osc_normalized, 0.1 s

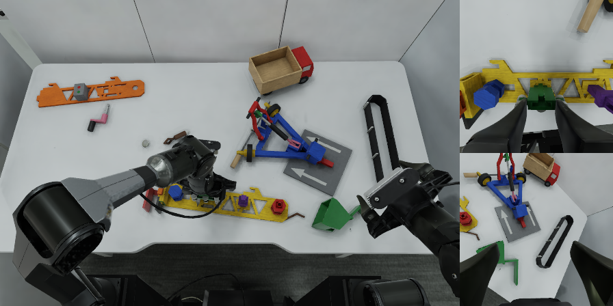R 196 -278 260, 71 11 -70, 54 -71 44, 90. L 237 74 72, -1 -1 -100, -13 -99 1, 35. Camera 2 -3 847, 40 2 -92, 1 -100 -2

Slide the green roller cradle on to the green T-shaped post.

[0.000, 0.000, 0.000, 0.000, 0.000, 0.000, -0.81, 0.001, 0.000, -0.012, 0.000, 0.000, 0.000, 1.00]
